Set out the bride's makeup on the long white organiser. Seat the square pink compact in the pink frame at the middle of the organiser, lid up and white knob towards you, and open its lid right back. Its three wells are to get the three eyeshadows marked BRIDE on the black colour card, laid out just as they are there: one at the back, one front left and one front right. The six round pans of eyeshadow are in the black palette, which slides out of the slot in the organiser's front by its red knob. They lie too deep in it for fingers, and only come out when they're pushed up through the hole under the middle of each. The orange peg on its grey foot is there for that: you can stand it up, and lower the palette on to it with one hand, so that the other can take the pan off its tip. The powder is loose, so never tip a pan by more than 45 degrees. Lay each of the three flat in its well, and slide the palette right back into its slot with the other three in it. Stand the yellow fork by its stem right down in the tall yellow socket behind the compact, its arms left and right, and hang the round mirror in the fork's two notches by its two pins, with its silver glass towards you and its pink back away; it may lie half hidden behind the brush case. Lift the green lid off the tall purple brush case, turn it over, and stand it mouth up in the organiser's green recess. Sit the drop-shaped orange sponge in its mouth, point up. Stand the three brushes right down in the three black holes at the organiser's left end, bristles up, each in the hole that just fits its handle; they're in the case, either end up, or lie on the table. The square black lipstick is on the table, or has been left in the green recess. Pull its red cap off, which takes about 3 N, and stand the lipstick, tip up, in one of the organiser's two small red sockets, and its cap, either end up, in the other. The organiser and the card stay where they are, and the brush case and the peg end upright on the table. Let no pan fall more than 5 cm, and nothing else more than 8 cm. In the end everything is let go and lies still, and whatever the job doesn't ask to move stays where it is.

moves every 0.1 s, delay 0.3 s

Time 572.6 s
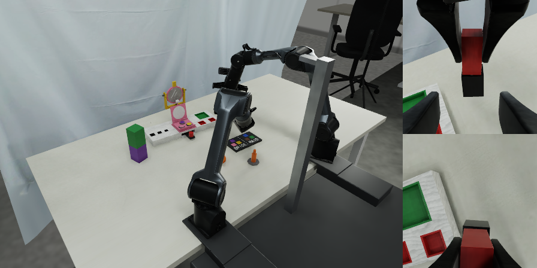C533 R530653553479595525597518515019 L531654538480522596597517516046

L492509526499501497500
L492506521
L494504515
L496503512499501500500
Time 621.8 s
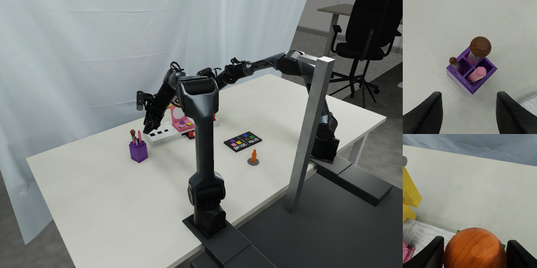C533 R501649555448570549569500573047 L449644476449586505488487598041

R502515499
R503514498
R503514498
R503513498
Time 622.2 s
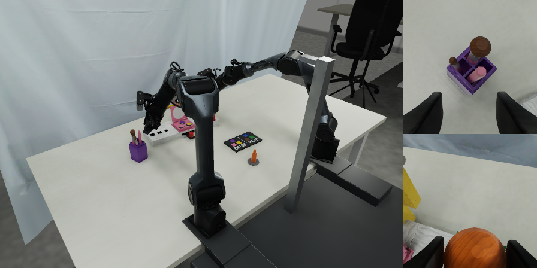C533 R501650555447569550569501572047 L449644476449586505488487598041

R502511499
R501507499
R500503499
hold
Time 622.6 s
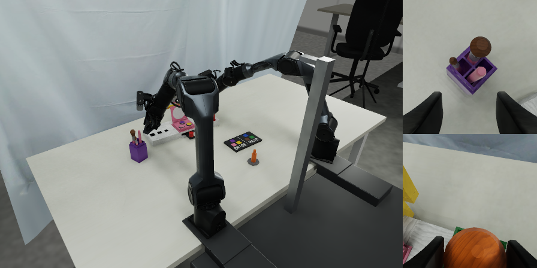C533 R501652555448570549569500572047 L449644476449586505488487598041

hold
R500501500500500500514 L499496499499507507489
R500500500500500500514 L498493498497514513489
R500500500500500500510 L502492498495522519494
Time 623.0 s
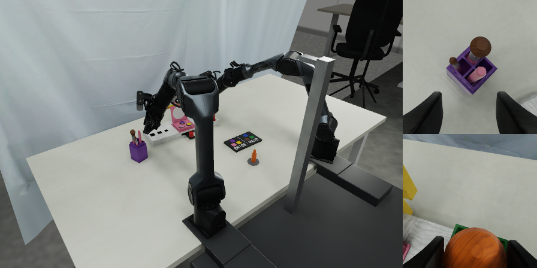C533 R501653554448570549569500572047 L449644476449586505488487598041

L506490500494527522500
R509489492 L508492502495524518500
R518478485500501500500 L507495502496518513500
R518474483 L504497502498510507500
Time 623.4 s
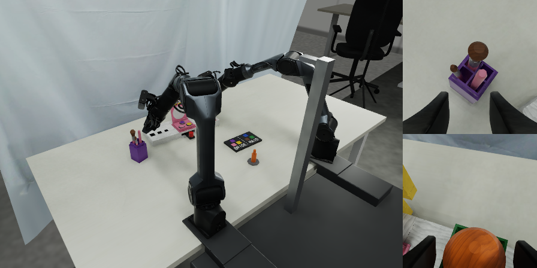C533 R501653555448570549569500572059 L449643475439578510506492600031

R514473485500500501500 L502498500500504503500
R507482490 L501498499
R504491494 L501498499
R503495496 L501498499
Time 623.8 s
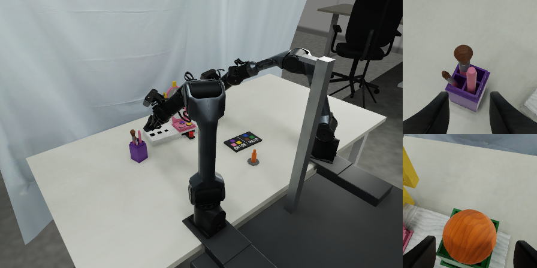C533 R506649551449570549569500572059 L450642476431570519526500597031

R502495497 L501498499
R502494497 L501498499
R502494497
R501495498
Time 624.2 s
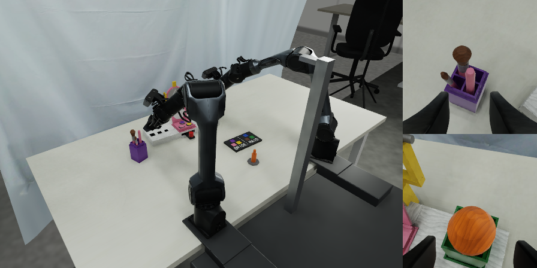C533 R507647550448570549569500572059 L451641476431570519526499597031

R500497498
hold
hold
hold
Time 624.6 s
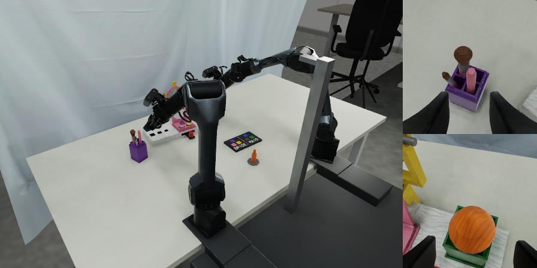C533 R508646549448570549569500572059 L451641475431569520526499597031

hold
L495508505500500496500
L491516510500500493500
L483522511498501492500
L476525509495502493500
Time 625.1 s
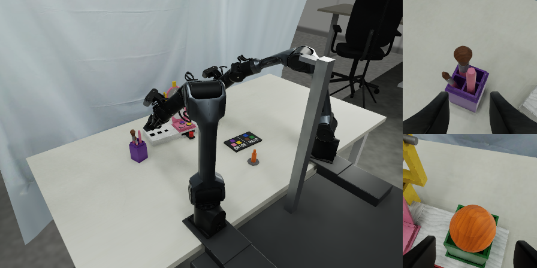C533 R508646549449571549569500572059 L451641475431570520526498597031

L478521505495502496500
L482517503497501498500
L486513502
L489510502499499500500
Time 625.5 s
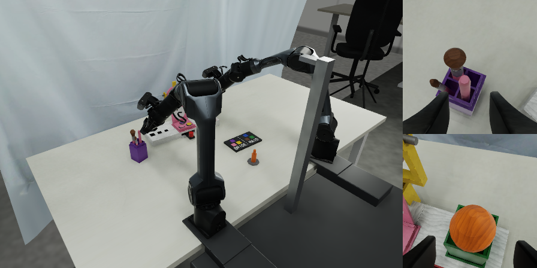C533 R508646549449571549569500572059 L446647478436575519527498596031

L491506502
L494504501
L495502502
L496502502
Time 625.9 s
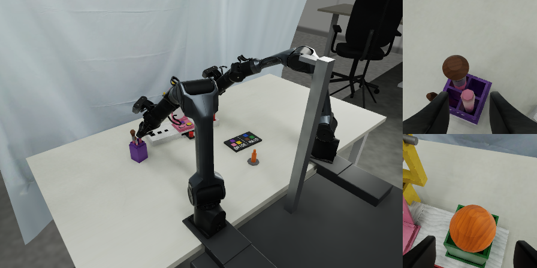C533 R508646549449571549569500572059 L442651478437576518528500596031

L496502501
L496502501
L497501501500499500470
L498500501500500500470
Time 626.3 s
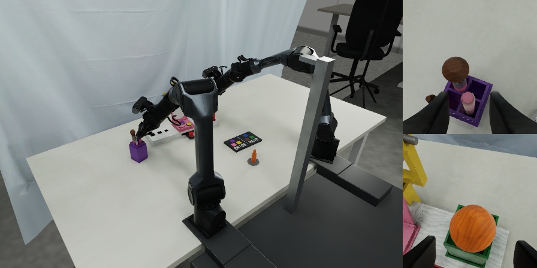C533 R508646549449571549569500572059 L442651478437576518527500596031

L499500500500500500484
L499500500500500500491
L500500500500500500491
L500500500500500500491
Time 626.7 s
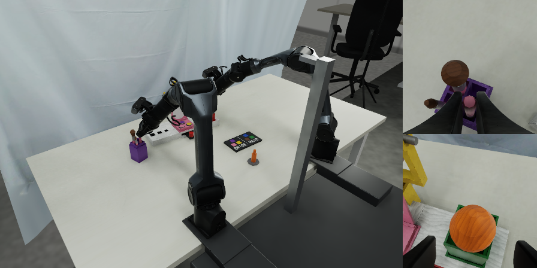C533 R508646549449571549569500572059 L441652479437576517527500596010

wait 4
R500492496494506503473 L499487498500499500491
R499485493488511507473 L499475497501497500491
R491477479476517514485 L499464497
R483473467468520520500 L499457496
R472477450459519523500 L499461496499500500491
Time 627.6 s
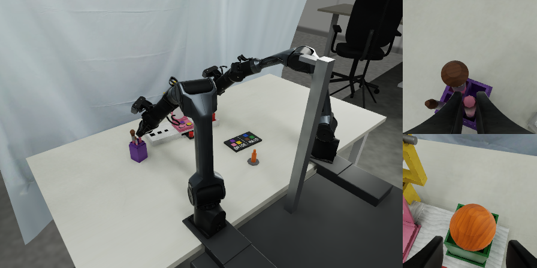C533 R508645549449572548571503570041 L441651479437576518527500596010

R464482440453517524500 L500467495
R457488434450515524500 L500472495
R454492433449514524500 L501475495
R451503440449514521500 L501476495
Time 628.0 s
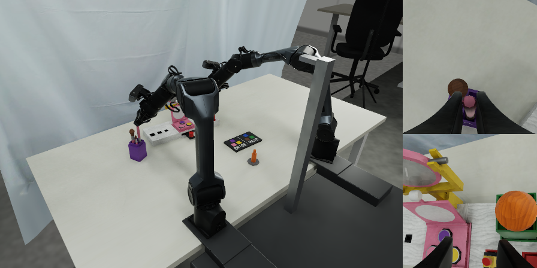C533 R502637537443575533579540546033 L440639480437575518526498597010

R450513447450515519500 L501476494
R453522461457516514500 L503482495501499497491
R458527473465516510500 L505487495502498494491
R469523485478511506500 L507497495503495491491
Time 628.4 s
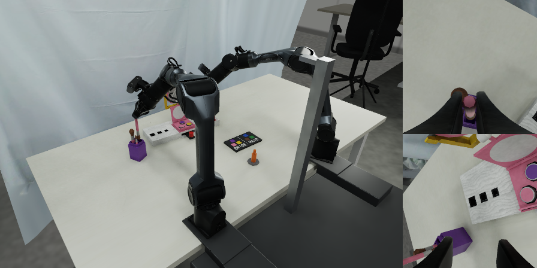C533 R487634515426568503568574500033 L439631480436575518526499596010

R477517493488507504500 L509504495504493489491
R486509499495504502500 L510510496505492487491
R492505502 L511514496506492486491
R496504504 L512516498507490485491
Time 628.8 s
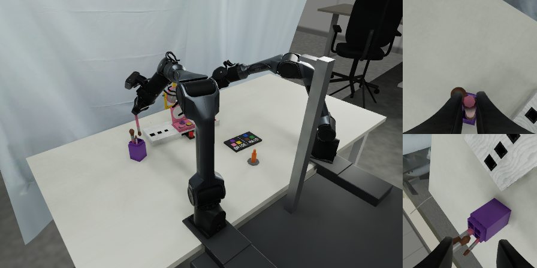C533 R475641504419558491557573463033 L440628480440578518523495597010

R497504504 L513519499507489484491
R497505503 L514521500508488482491
R497505503 L515523501508487480491
R498504503 L517524502509485479491
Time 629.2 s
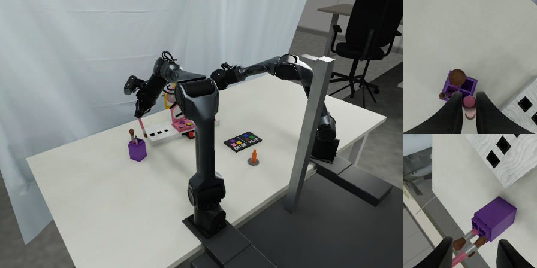C533 R473642503418557491555573461033 L442632479450585519513486598010

R499502502 L518524503510484478491
L520523506511481476491
L521523508512480474491
L523522511515474469491
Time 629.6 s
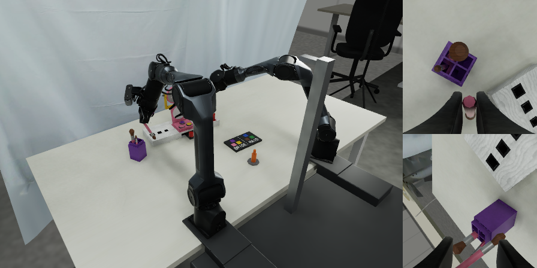C533 R472643504418557491555573460033 L446638479465591520493476597010

L525522514517469464491
L522518517518464461491
L518513519518462460491
L512507518516464464491
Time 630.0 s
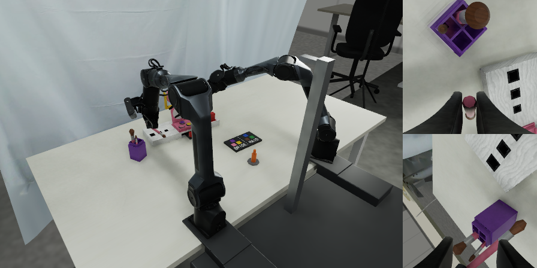C533 R472643504418557492555573460033 L452645482486595527462470587010

L507502517513468468491
L504500512510476476491
L502499508507482482491
L502500504504490490491
